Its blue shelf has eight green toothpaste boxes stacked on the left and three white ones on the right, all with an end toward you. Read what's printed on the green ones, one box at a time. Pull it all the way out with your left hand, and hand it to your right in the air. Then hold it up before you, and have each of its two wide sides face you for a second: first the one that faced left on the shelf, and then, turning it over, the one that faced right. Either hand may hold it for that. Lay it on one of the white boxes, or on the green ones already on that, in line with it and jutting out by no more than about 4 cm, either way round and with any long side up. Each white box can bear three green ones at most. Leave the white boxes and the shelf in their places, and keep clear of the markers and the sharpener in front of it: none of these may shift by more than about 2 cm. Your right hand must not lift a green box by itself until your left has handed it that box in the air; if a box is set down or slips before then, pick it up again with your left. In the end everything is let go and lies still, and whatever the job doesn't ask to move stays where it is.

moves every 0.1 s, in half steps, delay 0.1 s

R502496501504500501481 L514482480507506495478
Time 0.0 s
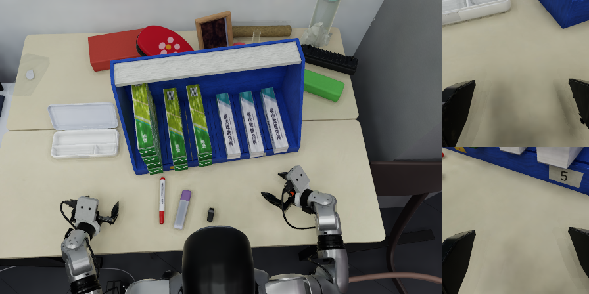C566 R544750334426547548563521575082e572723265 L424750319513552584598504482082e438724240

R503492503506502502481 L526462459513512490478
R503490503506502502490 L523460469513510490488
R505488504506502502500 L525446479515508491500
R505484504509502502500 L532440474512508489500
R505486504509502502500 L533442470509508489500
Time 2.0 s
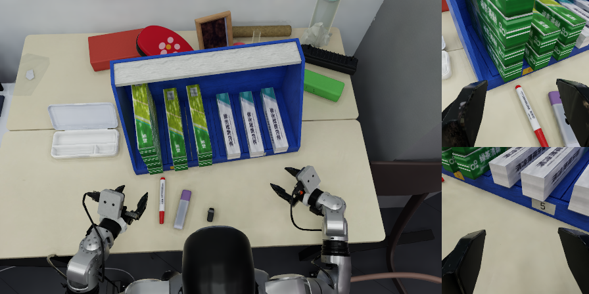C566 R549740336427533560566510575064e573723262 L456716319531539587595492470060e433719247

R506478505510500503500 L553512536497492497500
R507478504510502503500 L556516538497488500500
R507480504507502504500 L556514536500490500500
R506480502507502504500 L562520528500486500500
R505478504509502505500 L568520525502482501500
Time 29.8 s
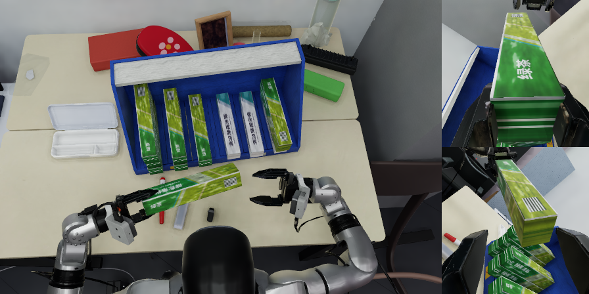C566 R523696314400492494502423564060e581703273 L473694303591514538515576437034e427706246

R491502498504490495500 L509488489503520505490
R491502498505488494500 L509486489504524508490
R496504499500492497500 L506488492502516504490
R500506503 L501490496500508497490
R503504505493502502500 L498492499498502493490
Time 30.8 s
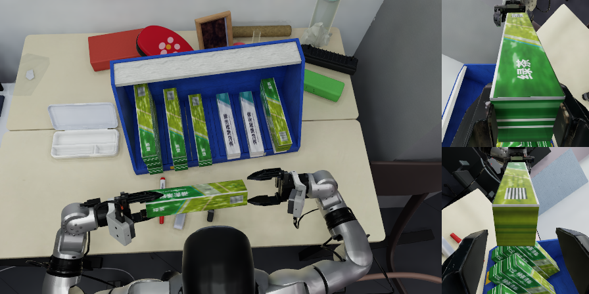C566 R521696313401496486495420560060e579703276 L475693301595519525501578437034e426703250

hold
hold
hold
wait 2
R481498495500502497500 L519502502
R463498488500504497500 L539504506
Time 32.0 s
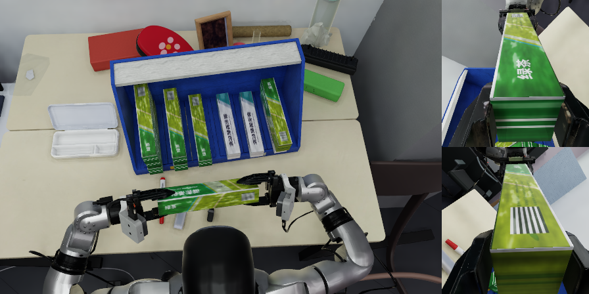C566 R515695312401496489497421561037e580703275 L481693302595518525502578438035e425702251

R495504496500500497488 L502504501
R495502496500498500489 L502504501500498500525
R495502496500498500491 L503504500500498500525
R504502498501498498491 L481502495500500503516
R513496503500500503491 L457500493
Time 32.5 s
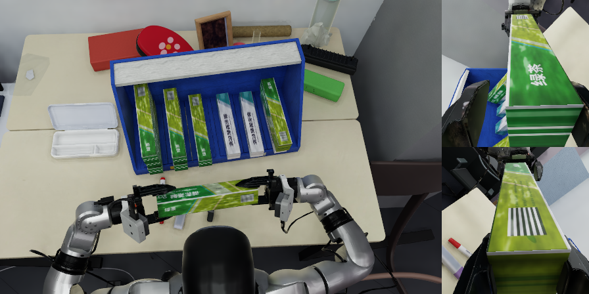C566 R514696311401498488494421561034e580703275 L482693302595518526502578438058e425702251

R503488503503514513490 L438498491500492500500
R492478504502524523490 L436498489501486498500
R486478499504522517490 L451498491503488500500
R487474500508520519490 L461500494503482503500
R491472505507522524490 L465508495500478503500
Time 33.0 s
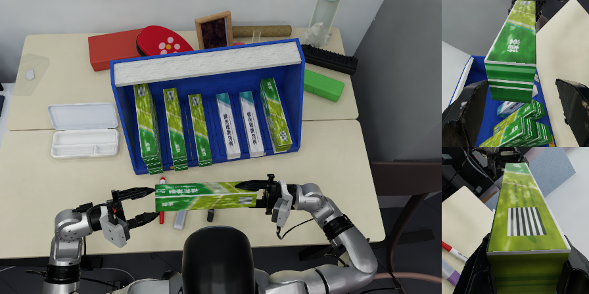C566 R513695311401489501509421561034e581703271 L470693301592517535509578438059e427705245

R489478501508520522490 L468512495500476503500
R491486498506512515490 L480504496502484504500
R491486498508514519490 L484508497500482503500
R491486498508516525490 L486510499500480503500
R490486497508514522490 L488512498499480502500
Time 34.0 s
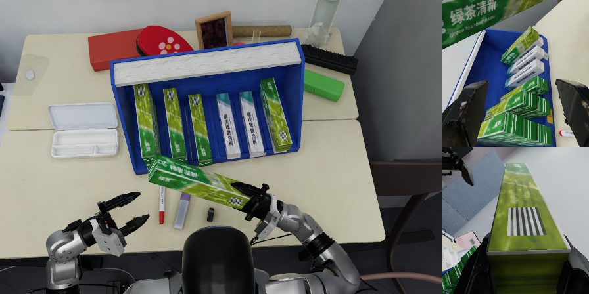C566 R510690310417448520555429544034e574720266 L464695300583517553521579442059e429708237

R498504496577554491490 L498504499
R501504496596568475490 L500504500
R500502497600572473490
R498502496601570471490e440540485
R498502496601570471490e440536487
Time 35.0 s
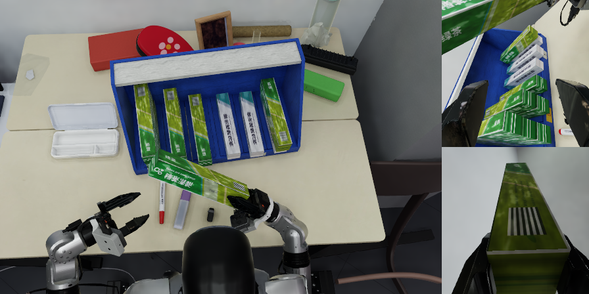C566 R510691307420445524508451413035e554736260 L464696300583518553520578441059e429708237

R495496493
R495494493
R495496493
R495496493
R497498495
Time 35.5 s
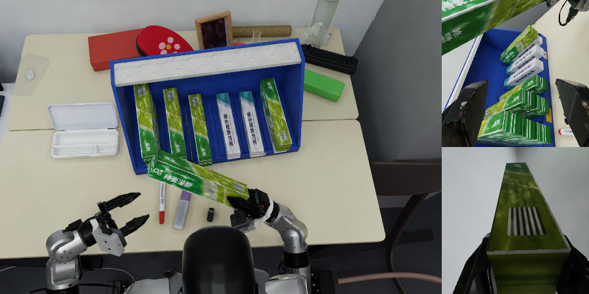C566 R509690306420444523509452413035e554736260 L464696300583518553520578441059e429708237

hold
hold
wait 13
R502500501465476508490
R500500500432450517490
R501500498409432523490
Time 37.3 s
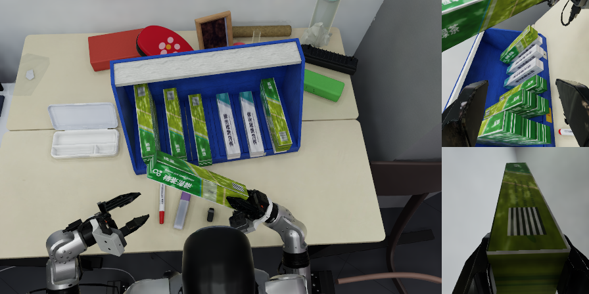C566 R509690307420445523521438425034e556735260 L464696300583518553520578441059e429708237

R504498498405428528490
R501496496403426530490
R503494497403428530490
R503494500402428528490
R504494501401430530490
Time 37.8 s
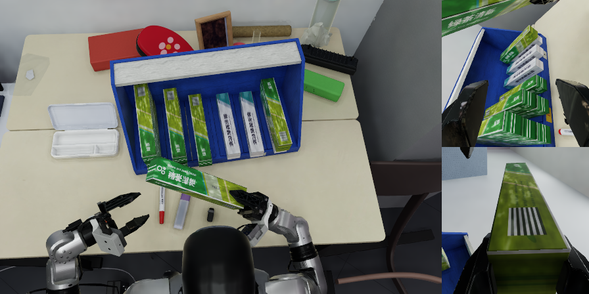C566 R510691309418446521556417505035e564730262 L464696300583518553520578441059e429708237

R504494501401430530490
R504494501402430531490
R503490500404430532490
R504492501402432531490
R506492499403432530490
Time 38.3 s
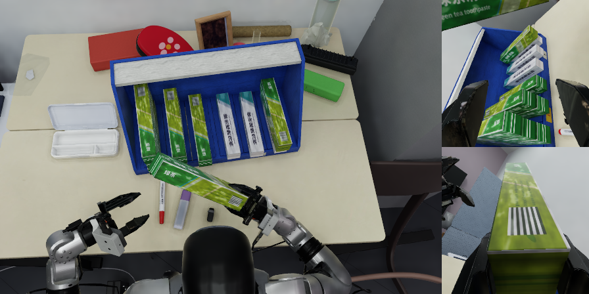C566 R509693311418446520543465583036e574720266 L464696300583518553520578441059e429708237

R506490499406432529490
R506488499406432529490
R506488499406432529490
R506488499441456522490
R506488499477480512490
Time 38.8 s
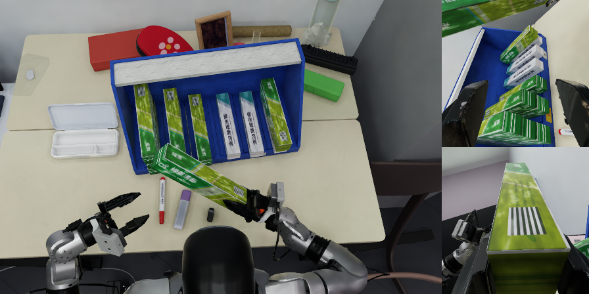C566 R508695311420444521497539592036e579712268 L464696300583518553520578441059e429708237

R504488498503496505490
R504486498509500502490
R506486499510502500490
R506488499510502500490
R506488499510502500490
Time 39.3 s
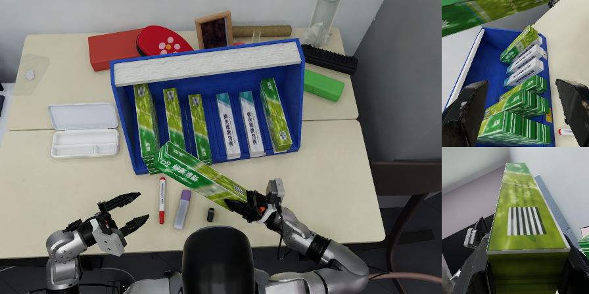C566 R508695310420443520494541591036e579711268 L464696300583518553520578441059e429708237

R503492500507502501490
R502496501
hold
hold
hold
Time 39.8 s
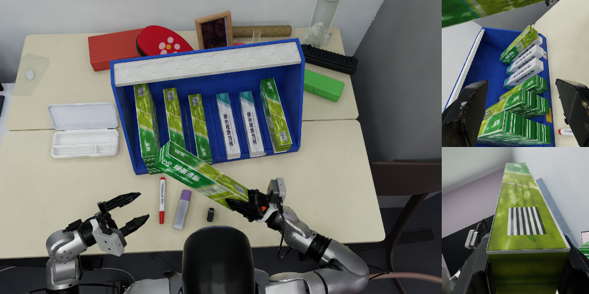C566 R508694310421442519494538592036e580710268 L464696300583518553520578441059e429708236

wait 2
R512504510499514489490 L500498510489488491500
R524510517498526480490 L500496518481478482500
R534512525497536475490 L500494528476472475500
R537510528499536476490 L501492534476472475500
R540512533499536476490 L500498541476472475500
R542514537497536475490 L500502544479472475500
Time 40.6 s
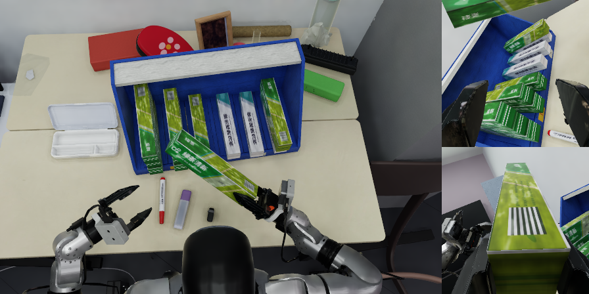C566 R516698316418459540524539589036e583703264 L464695306574516565543562435059e429705235

R547516541497536475490 L497510544479470475500
R549516545497536475490 L496518543479470475500
R552520550497536475490 L495528540482470475500
R554524554499538473490 L492534538485470475500
R556526558497538472490 L493540533487470474500
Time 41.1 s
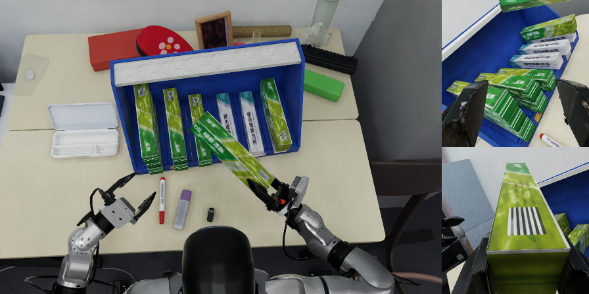C566 R528702326426476562554533577036e585695262 L464699316561513578568543440059e428704236

R556528561496538473490 L490544531487468474500
R555530566496538473490e499508507 L490548528490468474500
R554532567496538473490 L490550525492466475500
R536522545497526482490 L496534515496478486500
R536520548497524482490 L497532513496480489500
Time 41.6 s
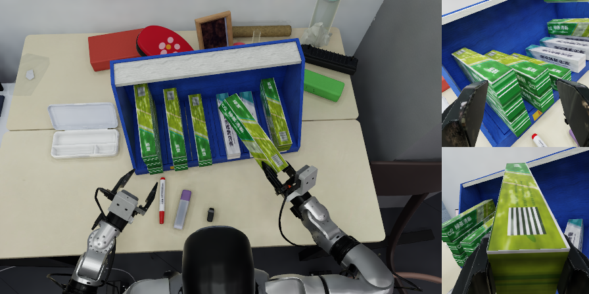C566 R539708338441490580577523559036e585696263 L461709322542509590587523457059e430709238

R540526556496528479490 L495534516497474487500
R536524545496524483490 L497526510499480489500
R536530545494526482490 L500528510498478490500
R540530556494530479490 L497530513500472487500
R533522545496524483490 L502522510499480492500
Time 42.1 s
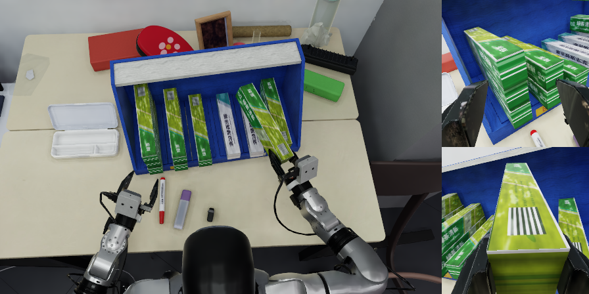C566 R545712348455498589588515545036e583699267 L459715326525507597596513474059e432715239

R534528543494526482490 L504520508499478492500e507518514
R533526548496526483490 L502514510501476493500
R530520545497524485490 L506510508501478493500
R531520538497522485490 L508504506499480494500
R526518534497520485490 L508500506499482494500
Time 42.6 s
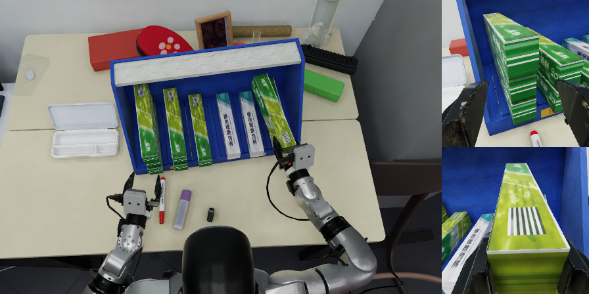C566 R550718357470506595595507530036e580704273 L459719328507508599600506492059e435721243

R522512533500518487490 L508498506499484494500
R521510528499518489490 L509500505498486496500
R521508522499516492490 L509498502500490497500
R514502514501510493490 L508498499
R511500512501506496490 L510492503500492497500
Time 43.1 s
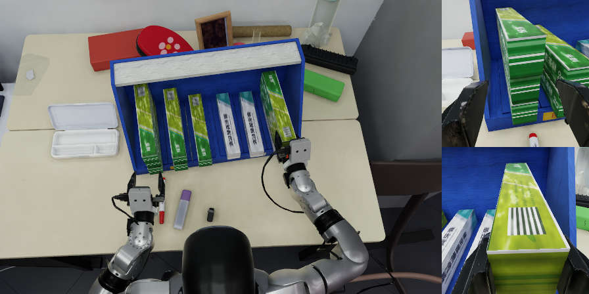C566 R552721362479509597598502521036e578706277 L459720330497510599600502503059e437725248

R507498514 L512484507499486494500e505510538
R506500515 L515484507498482493500e509512549
R506502515 L515490504497482495500
R505500512 L513492503497488497500
R506494508 L510494500
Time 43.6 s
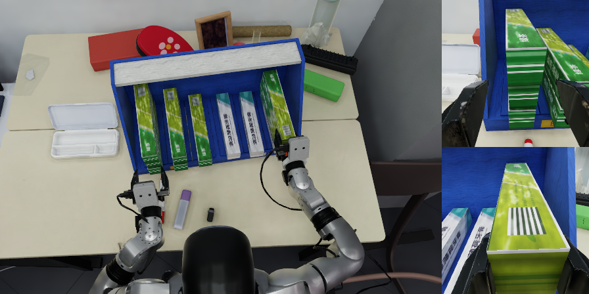C566 R552722364480509598598502520036e576707278 L461718332485512598599498516059e439727254

R506494505 L507496498
R506494502 L507494498
R507494504 L507490498
R506492502 L506490499
R506494502 L504492501
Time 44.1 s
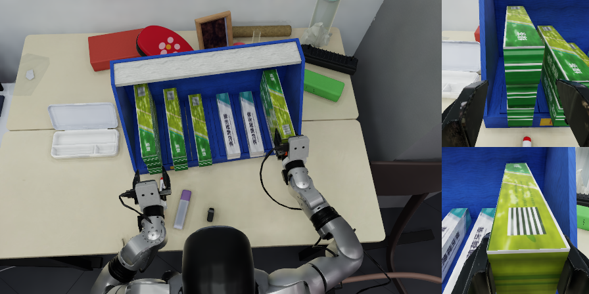C566 R552722364481509598598501519036e576707279 L461718332484513598599499516059e440727256

R503494503 L503496500
R502494501
R502496501
hold
hold
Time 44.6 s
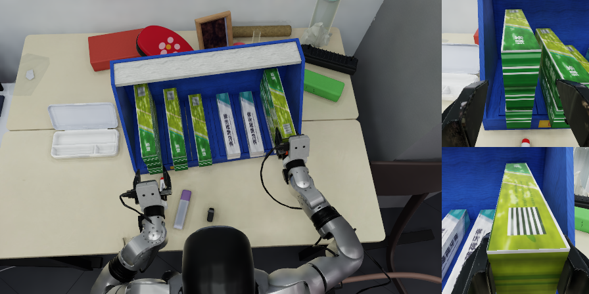C566 R553722365481509598598501519036e576707279 L462717331484512598599499516059e440727258

hold
R502506501503500500490 L494504529500496500500
R504512501 L488506555500492500500
R504510501503500503526 L483508571498494499500
R500510500502498501526 L482510573
R500512490497498500516 L483508559
R502516481 L486506545
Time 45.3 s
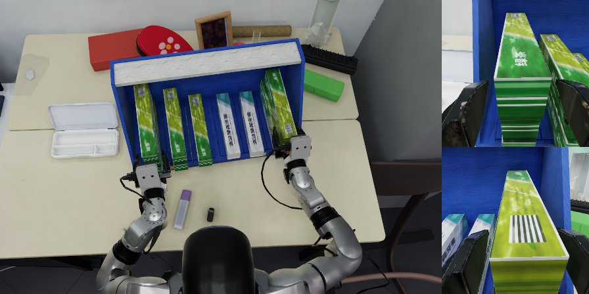C566 R554721365481505598598500519060e577707278 L459718345482512598598498518059e442727265

R502512463 L491502524499498502464
R504508451 L495498512502498501464
R505502440 L499496504502500501478
R505498437 L497496503500500500488
R498490439504488501500 L498488496500500500490
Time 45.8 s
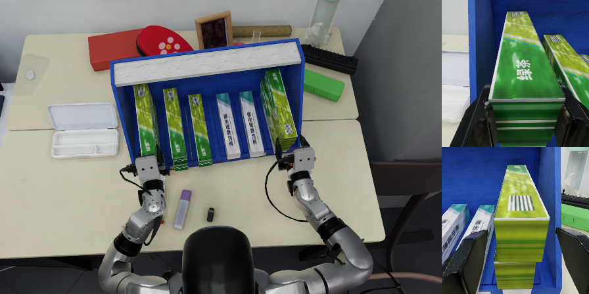C566 R556722354481507598598498519060e581704271 L459719348481513597598499519034e442726267

R489486444513476497500 L500478490501500498490
R483484448518468494500 L498466467508514506490
R479482449518464491500 L498458449513528513490
R480482452518464491500 L497448441519538515490
R478482454518466491500 L506438445523542513490
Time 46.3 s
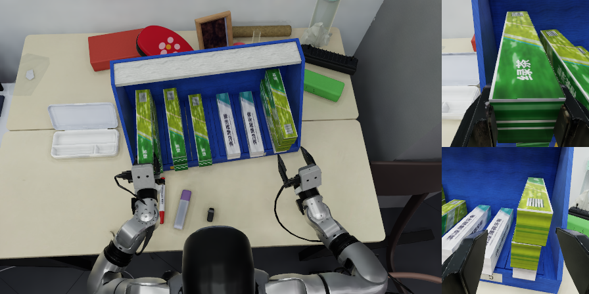C566 R553716344460496592591490540060e584699264 L458717339494512599600507505034e437723258

R480484458516468490500 L508436449525542513490
R480486458517468488500 L507434454529542516490
R480488461517468488500 L507436457527540517490
R479490462514470489500 L509436458529540518490
R478490464514470489500 L513440459528540520490
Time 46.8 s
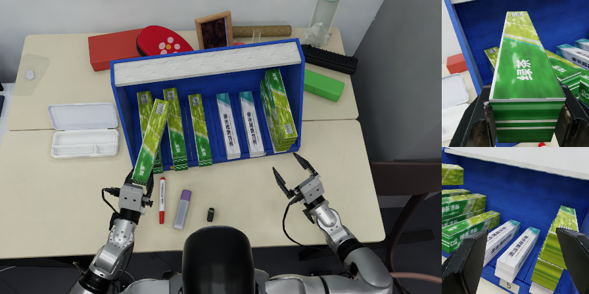C566 R547710336437486576577475559060e585697262 L459711327525503597595517475035e431714242

R478492464514470489500 L512444460526538522490
R478492467514470489500 L512450460525538523490
R475492467514470489500 L513452462522538523490
R476492470514472489500 L515456463522536523490
R476494470514472489500 L516460464519534524490
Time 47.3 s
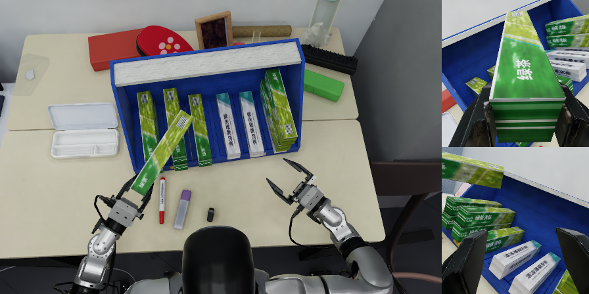C566 R539705328418483555556458571060e585696262 L463703318553497585580536452035e431709235

R476494470514472489500 L518464466519534524490
R476494473514472489500 L518466466518534522490
R476494475514472489500e496520507 L518468468518534522490
R476496475514472489500e495522509 L517468470518534522490
R477496478514472489500 L517470473518534522490
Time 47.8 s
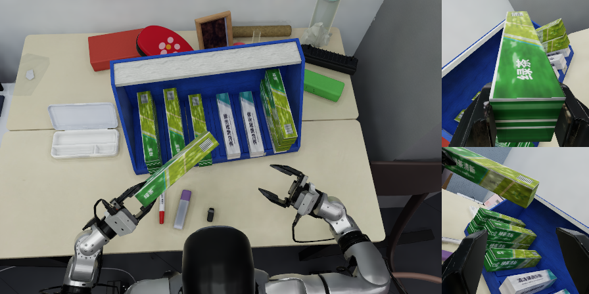C566 R531700322406484530534442574060e584698265 L468699310575501566555556438035e429707236

R477496478514472489500 L516470474518532520490
R478498479513474490500 L515472476518532520490
R481500482512476492500 L512476479514530517490
R489506488505484494500 L506480487511520512490
R492508491502486494500 L505484491509516508490
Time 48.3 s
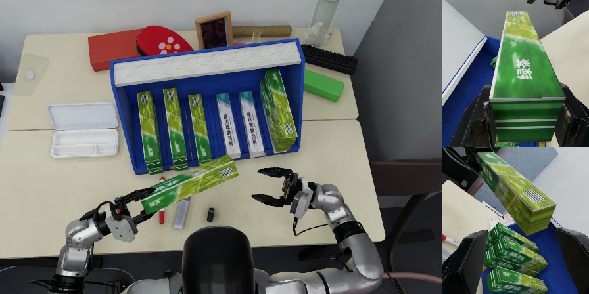C566 R525696317401489507513428568060e582701269 L472695304588509546527570434035e427704241

R491506492504486495500 L505484491509516508490
R491502492505484497500 L505484491508518509490
R495506496500490497500 L502486494506514505490
R495506496500488497500 L502486494506514505490
R494504495503484497500 L504484493508518506490
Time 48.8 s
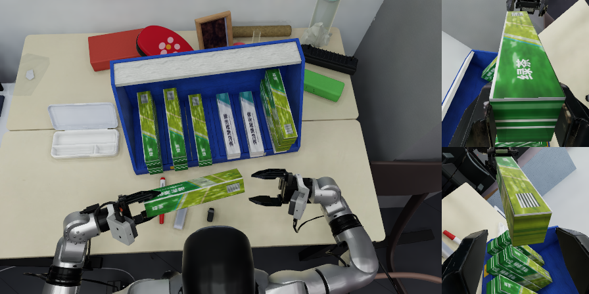C566 R522696314400495495501422562060e581702273 L474695302592516535512575435035e426702245

R494502495505482497500 L504484493508520509490
R498504499498490499500 L500486497505512504490
R502506501494498501500 L496488502
R502506501490502502500 L495488503
R500506503492502504500 L496486505502498494490
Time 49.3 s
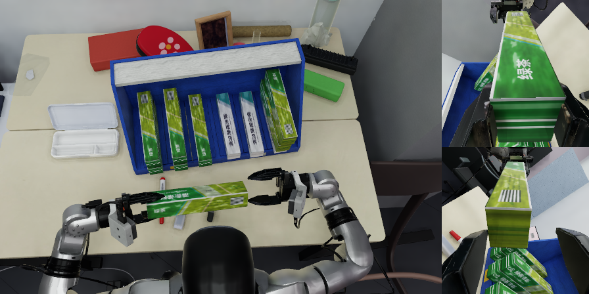C566 R521695313401498487494418558060e579703276 L475695300594521526500577436035e425700248

R500506503492502504500 L496486505502498494490
R500506503493500502500 L496486505502498494490
R503506503493500502500 L497488503
R502502501 L499492502
L499494502
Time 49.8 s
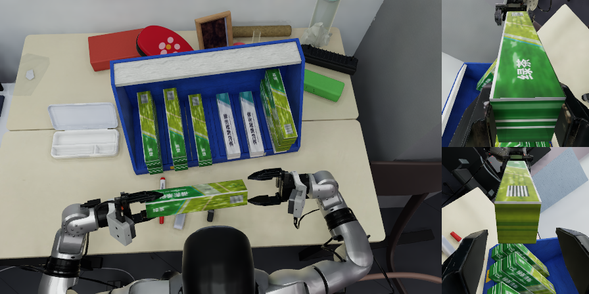C566 R521696313401496487495420560060e579703276 L475693301595519526502577437035e425700248

hold
hold
hold
hold
R480498496498502499500 L519502502
R461494491 L539504506
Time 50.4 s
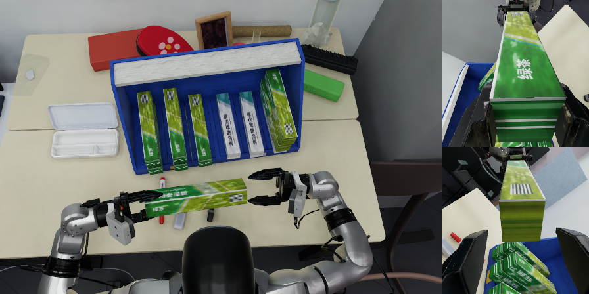C566 R521695313401495488497421561060e579703276 L475692301595517527504578438035e425699249

R459500487 L542510506
R466500491499500494500 L533512504
R481500495501500496465 L517510504
R491502498501500496465 L509508502
R497502500503500497479 L504508501
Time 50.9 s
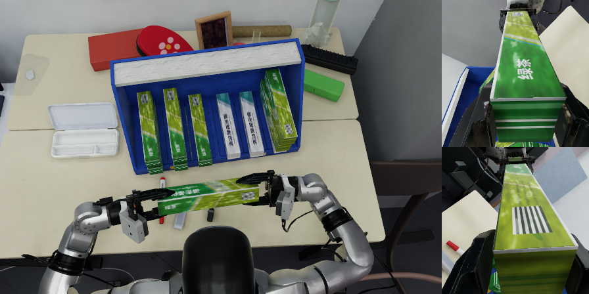C566 R514695312401495489496422562037e580703276 L482693302595518527503578437035e425698250

R497502497503498497489 L503504503
R497502497503498497490 L502504501499500502525
R497502497503498497491 L502504501499500502525
R503502497503498497491 L481504495499500502516
R512498502 L458504491
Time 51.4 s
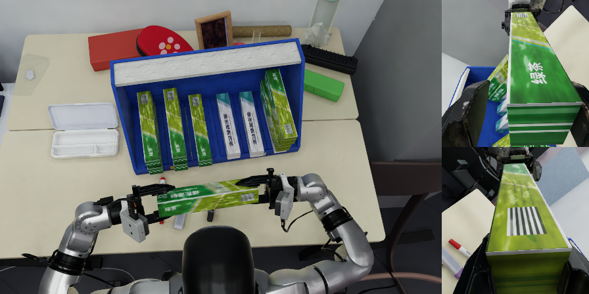C566 R514696312401498488494422562034e580703275 L481693302595518527503578437058e425699249

R505490504504512511490 L436500489502492501500
R496482505505524522490 L434500490502486501500
R492482501506520521490 L452500492502488501500
R488480498511518522490 L461502494502482504500
R489478501509520523490 L465508495500476503500
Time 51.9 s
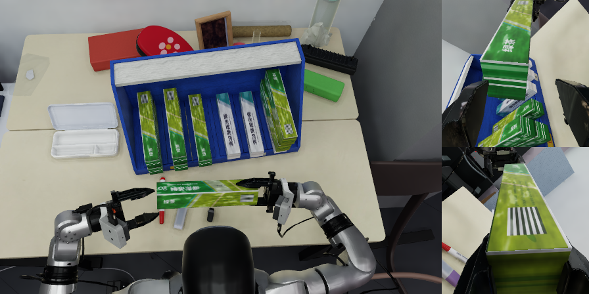C566 R514695312401488499510422561034e580705272 L470693301592517535510578438058e426702243

R490484497508518522490 L468512495500474503500
R488482498510520526490 L477512497502474504500
R487482497512522530490 L481514498500472503500
R491486495511516522490 L487514500499480504500
R492488494512514523490 L494508501499490504500
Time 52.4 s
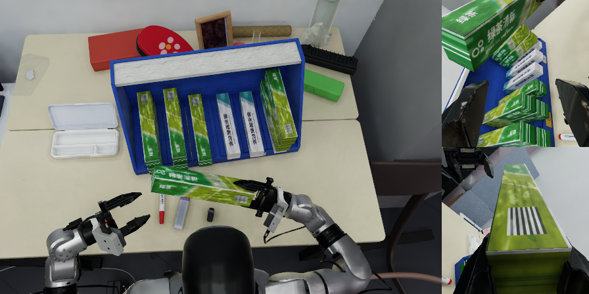C566 R512693312406469513533423554034e579711268 L465695300583517553522578441058e429705236

R489488494513514529490 L497506500
R492490494511512524490 L498506499
R492492491511512524490 L498506499
R490494490513514529490 L498506499
R493494489511510524490 L498506499
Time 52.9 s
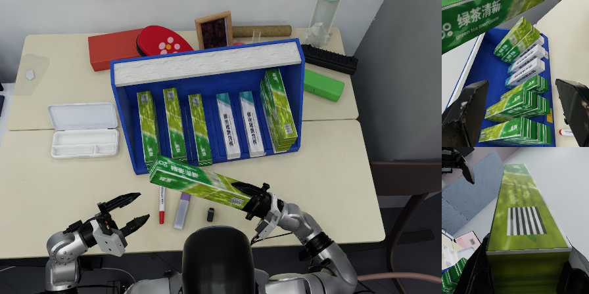C566 R510691311416449520554428544034e573721266 L464696300582518554522578442058e429706235

R496496492544530503490 L500504500
R499500494574552486490e456544482
R500500497596566478490
R500504497598572472490
R498506499599572470490
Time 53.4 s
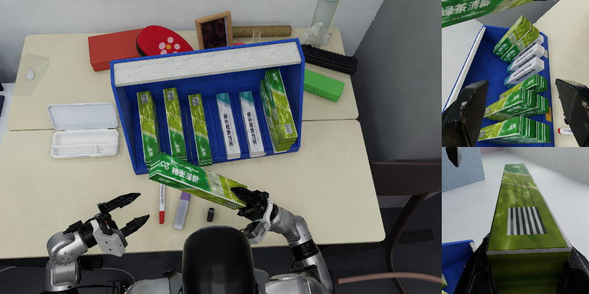C566 R510689309421443521554418482034e563731263 L464696300582518554522578441058e429706235

R498504496599572470490
R497506497599572470490
R497504497598572472490
R498504499565548481490
R497502495532522490490
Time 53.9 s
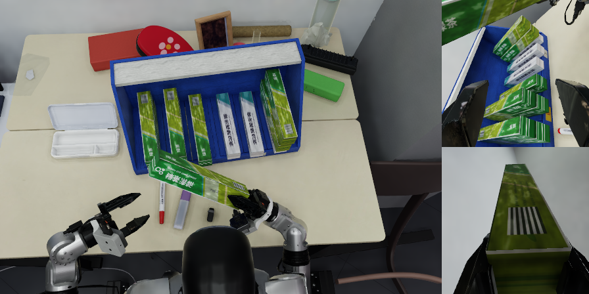C566 R510690307420444523511449415034e553736260 L464696300582518554522578441058e429706235

R495498493510504498490
R495496493
R496496492
R496496492
R495496493
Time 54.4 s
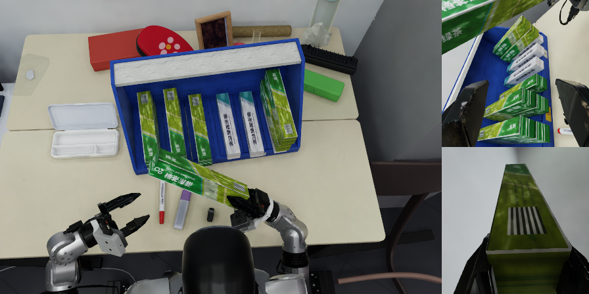C566 R510691307420444523508452413034e553736260 L464696300582518554522578441058e429706235

R495498496
hold
hold
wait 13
R500500500464474509490
R500500500431450518490
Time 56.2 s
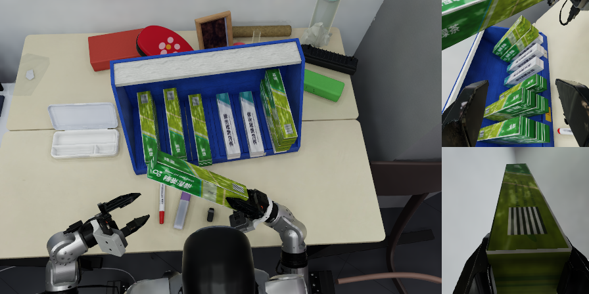C566 R509690307420444523512448416035e554735260 L464696300582518554521578441058e429706235

R503498497409432526490
R505496497405428528490
R505494494403426530490
R504494495402426531490
R506492499401428533490
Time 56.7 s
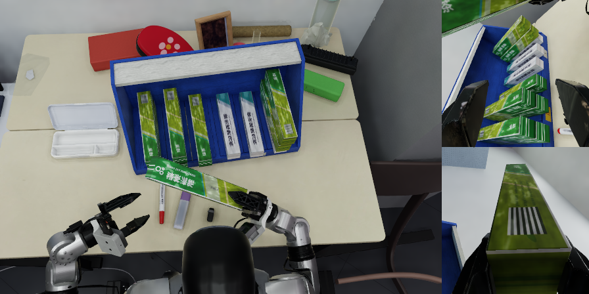C566 R509690308418447521551415486035e561732262 L464696300582518554521578441058e429706235

R506494502399430531490
R506494502401430530490
R506492502401430530490
R506490499402430531490
R507490501402432531490
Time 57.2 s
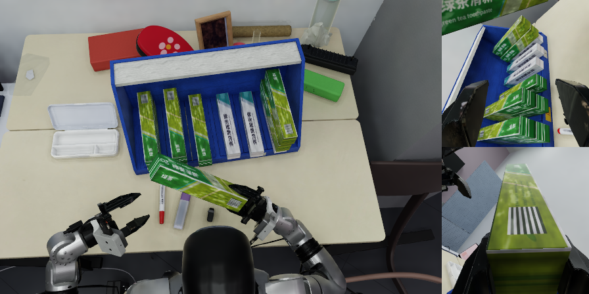C566 R509693310418447519549450572036e572723265 L464696300582518554521578441058e429706235

R507490501402432531490
R507490501402432531490
R506490502403434530490
R506490502405434528490
R507488501441458519490
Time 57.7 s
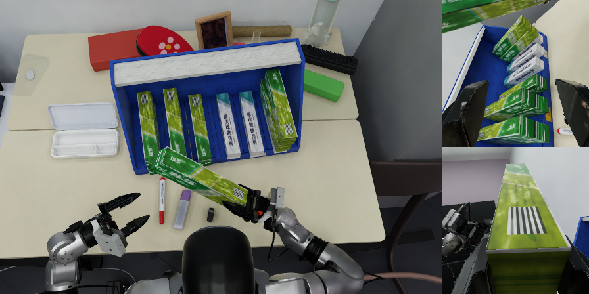C566 R507695311419445519504528596036e578714267 L464696300582518554521578441058e429706235

R507488501476482511490
R506486499501498506490e500504497
R506488499506500502490
R507486501509502502490
R506486502510504500490
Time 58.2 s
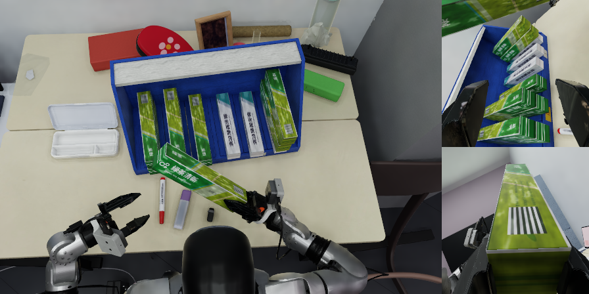C566 R507695310420444520494541591035e579712268 L464696300582518554521578441058e429706235

R506490502509504502490
R504494501507502501490
hold
hold
hold
